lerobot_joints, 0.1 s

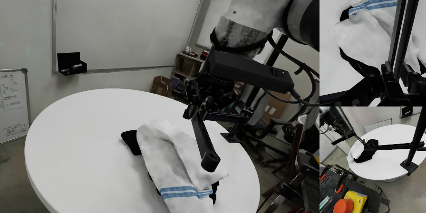R joints -1 11 9 -142 -27 156 85, 484 68 241, 9 -13 -99, 80 60 0, 19. Camera 383 453 408, 44 -80 -41, -78 -56 27
{"j1.pos": -1.1, "j2.pos": 11.4, "j3.pos": 9.3, "j4.pos": -142.4, "j5.pos": -26.8, "j6.pos": 156.0, "j7.pos": 85.4, "grip.pos": 21}

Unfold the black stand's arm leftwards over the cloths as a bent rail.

{"j1.pos": 0.5, "j2.pos": 4.3, "j3.pos": 13.5, "j4.pos": -154.1, "j5.pos": -26.7, "j6.pos": 163.2, "j7.pos": 75.9, "grip.pos": 0}
